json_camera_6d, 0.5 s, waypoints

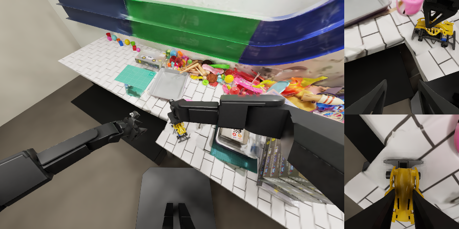R 33 46 649, 0 49 87, 92 -34 19, 27. L -158 66 579, 55 -4 83, 65 65 -39, 47. Base. Camera 645, 0 -50 -87
{"right": {"position": [0.033, 0.046, 0.649], "rotation": [-0.393, -0.800, 0.454, 0.919, -0.343, 0.192], "gripper": 0.027}, "left": {"position": [-0.158, 0.066, 0.579], "rotation": [0.530, -0.755, -0.387, 0.646, 0.654, -0.393], "gripper": 0.047}, "base": [0.000, 0.000, 0.000]}

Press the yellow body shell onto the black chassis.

{"right": {"position": [0.026, 0.057, 0.656], "rotation": [-0.418, -0.795, 0.439, 0.907, -0.343, 0.242], "gripper": 0.000}, "left": {"position": [-0.158, 0.066, 0.579], "rotation": [0.529, -0.755, -0.387, 0.646, 0.654, -0.394], "gripper": 0.048}, "base": [0.000, 0.000, 0.000]}
